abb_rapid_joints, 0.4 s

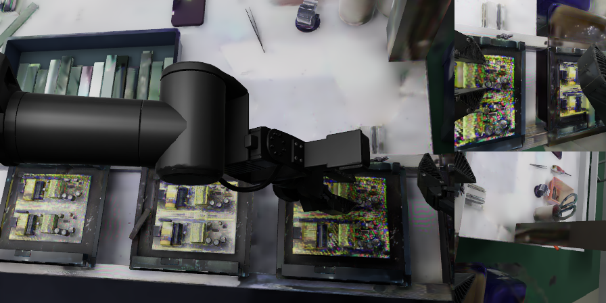R joints 26 -21 -16 -160 -56 72 -30, 366 -220 210, 80 12 -59, 15 -99 0, 108. L joints 89 146 70 -120 72 41 -4, 318 -59 127, -1 -56 -83, -100 1 1, 36. Camera 145 -3 860, 31 18 -93, 5 -98 -17
T_ROB_R: MoveAbsJ [26.3,-20.6,-16.2,-160.4,-56.3,72.5,-29.7], vmax, fine, tool0;
T_ROB_R: g_MoveTo 108.0;
T_ROB_L: MoveAbsJ [89.3,145.6,70.5,-119.9,72.3,40.6,-3.9], vmax, fine, tool0;
T_ROB_L: g_MoveTo 35.7;

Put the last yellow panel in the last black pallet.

T_ROB_L: MoveAbsJ [90.0,146.2,70.2,-119.4,71.7,40.0,-3.5], vmax, fine, tool0;
T_ROB_L: g_MoveTo 0.0;
